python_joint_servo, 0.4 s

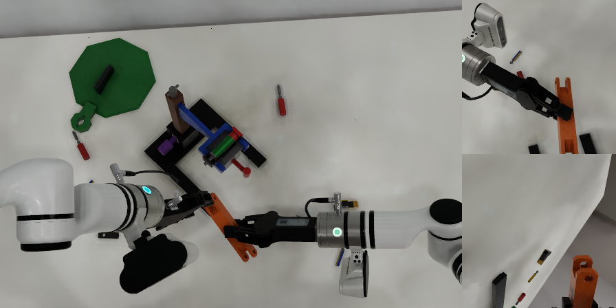R joints 14 106 -117 -46 128 68 -252, 268 -21 110, 15 95 -28, -54 31 78, 18. L joints -75 -68 168 110 -69 -29 64, 296 34 174, 24 -45 -86, -28 82 -51, 32. Camera 111 -3 1038, 29 -3 -96, -9 -100 0
right.servo_j([0.253, 1.853, -2.050, -0.806, 2.231, 1.182, -4.405])
right.gripper.move(0.018)
left.servo_j([-1.307, -1.184, 2.928, 1.916, -1.205, -0.512, 1.125])
left.gripper.move(0.032)

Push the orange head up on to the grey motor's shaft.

right.servo_j([0.268, 1.874, -2.046, -0.776, 2.239, 1.209, -4.426])
right.gripper.move(0.000)
left.servo_j([-1.263, -1.190, 2.895, 1.914, -1.220, -0.546, 1.156])
